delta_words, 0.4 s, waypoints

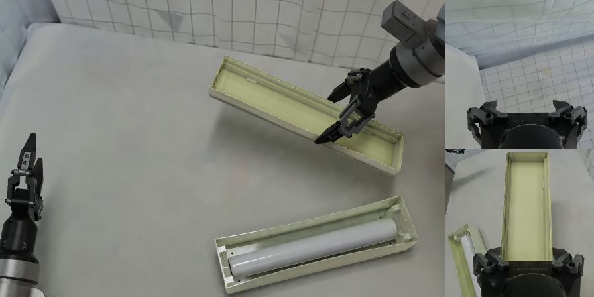R 166 841 412, -58 81 -10, 27 31 91, 90. L -291 793 346, 4 0 100, 20 -98 -1, 101. Camera 990, 0 92 40, 100 0 0

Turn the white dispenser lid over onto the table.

R right 104 down 66 near 11 tipaway 13 ccw 20 tipright 10 close 41 L right 0 tipaway 0 open 1
